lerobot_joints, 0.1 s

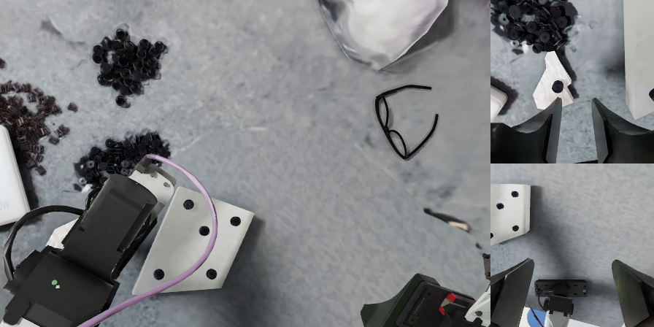R joints -11 85 111 -88 -5 -10, 271 -224 316, 48 0 -88, 0 -100 0, 87. L joints -12 78 51 -42 1 4, 257 124 82, 35 -9 -93, -28 -96 -1, 33. Camera 285 110 749, 21 -22 -95, 29 -92 28
{"right_j1.pos": -11.4, "right_j2.pos": 84.7, "right_j3.pos": 110.8, "right_j4.pos": -87.7, "right_j5.pos": -5.3, "right_j6.pos": -9.9, "right_grip.pos": 100, "left_j1.pos": -12.3, "left_j2.pos": 77.7, "left_j3.pos": 50.6, "left_j4.pos": -41.9, "left_j5.pos": 0.7, "left_j6.pos": 3.9, "left_grip.pos": 38}

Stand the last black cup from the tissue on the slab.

{"right_j1.pos": -11.4, "right_j2.pos": 84.7, "right_j3.pos": 110.8, "right_j4.pos": -87.7, "right_j5.pos": -5.3, "right_j6.pos": -9.9, "right_grip.pos": 100, "left_j1.pos": -9.2, "left_j2.pos": 74.8, "left_j3.pos": 48.6, "left_j4.pos": -40.9, "left_j5.pos": 2.9, "left_j6.pos": 8.0, "left_grip.pos": 39}
